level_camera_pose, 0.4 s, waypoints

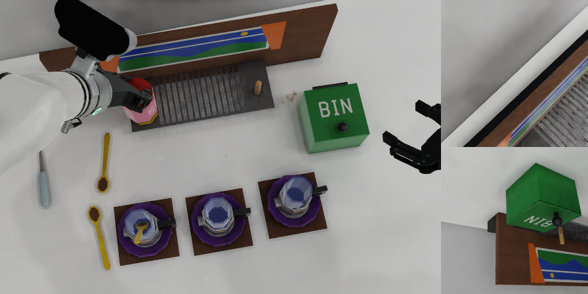R 261 719 250, -61 42 67, -74 0 -67, 61. L -133 784 331, 22 88 41, 84 4 -54, 31. Camera 929, 0 96 29, 100 0 0
R565680312439542567426500433061 L467696333522588541584504446031

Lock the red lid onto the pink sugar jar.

L470696332512589544582516444000
